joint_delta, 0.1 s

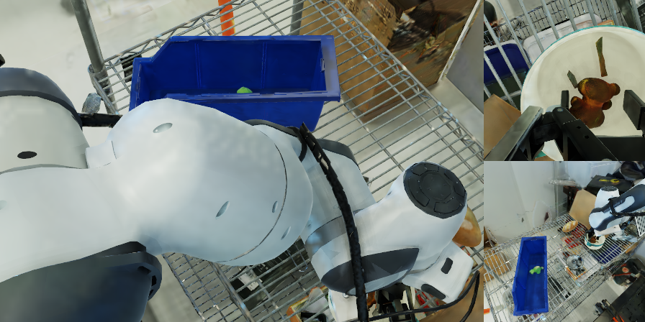R joints -5 51 -3 -95 3 146 8, 661 -85 28, 0 1 -100, 30 96 1, 58. Camera 341 -244 931, 24 44 -86, 88 -48 0

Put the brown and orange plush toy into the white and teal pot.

R500483499491500492500499
